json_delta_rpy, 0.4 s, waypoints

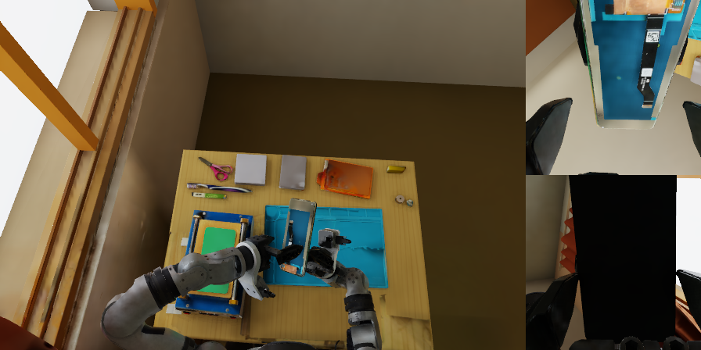R 263 -23 226, 16 63 76, 29 71 -64, 76. L 261 12 271, 46 -69 -56, 34 72 -61, 81. Camera 48 44 1086, 41 3 -91, 7 -100 0

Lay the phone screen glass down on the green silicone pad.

{"right": {"position": {"x": -0.2, "y": 0.4, "z": 5.6}, "rotation": {"roll": 1.1, "pitch": -0.7, "yaw": -0.3}, "grip": 0.80}, "left": {"position": {"x": 16.1, "y": -16.6, "z": -5.2}, "rotation": {"roll": 8.0, "pitch": -4.2, "yaw": 5.2}, "grip": 1.00}}
